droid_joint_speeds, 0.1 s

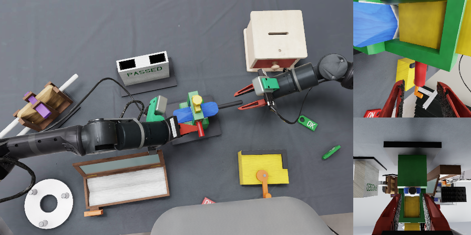R joints 19 132 -82 43 -44 -78, 414 -140 117, -10 86 -49, -99 -11 0, 33. L joints -21 138 -50 26 34 -95, 337 17 168, 7 -82 -58, 5 -57 82, 33. Camera 211 64 921, 22 -3 -98, -12 -99 0

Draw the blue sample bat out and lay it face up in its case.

[-0.03, 0.04, 0.01, -0.04, 0.04, 0.02, 0.67, 0.00, 0.00, 0.00, 0.00, 0.00, 0.00, 0.65]
